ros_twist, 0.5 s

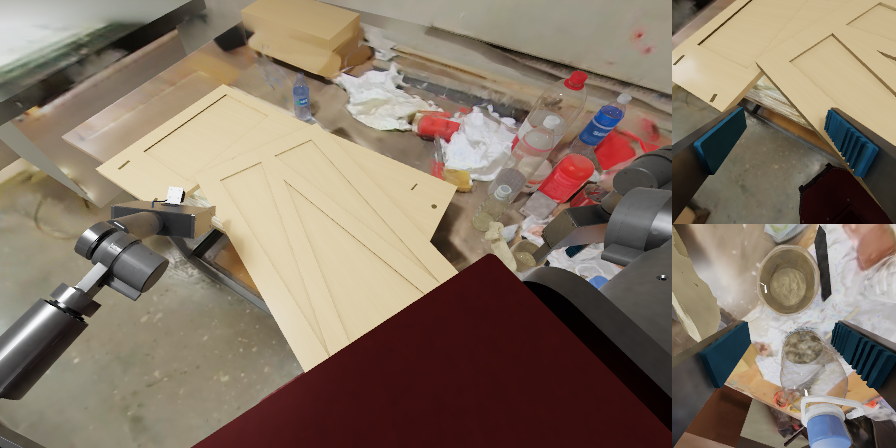R 71 -661 138, 0 0 -100, -39 -92 0, 73. L 569 7 208, 59 -35 -72, -59 -81 -8, 74. Base. Head -31 57. Camera 47 -42 794, 46 -29 -84, -53 -85 1

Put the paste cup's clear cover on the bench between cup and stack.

right_twist: {linear: {x: 0.003, y: -0.009, z: -0.028}, angular: {x: -0.04, y: 0.02, z: 0.27}}
right_gripper: {position: 0.074}
left_twist: {linear: {x: 0.000, y: 0.000, z: 0.000}, angular: {x: 0.00, y: 0.00, z: 0.00}}
left_gripper: {position: 0.074}
cmd_vel: {linear: {x: 0.000, y: 0.000}, angular: {z: 0.000}}
head: {pan: 0.00, tilt: 0.00}
